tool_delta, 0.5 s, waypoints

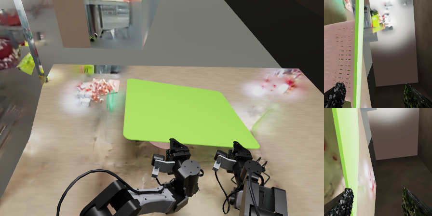R 322 721 636, 0 3 100, 16 -99 3, 51. L 62 676 595, -30 0 95, 15 -99 5, 59. Camera 906, 3 64 77, 100 -4 0

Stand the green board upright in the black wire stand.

R466467517518502504501 L486474512512513512507
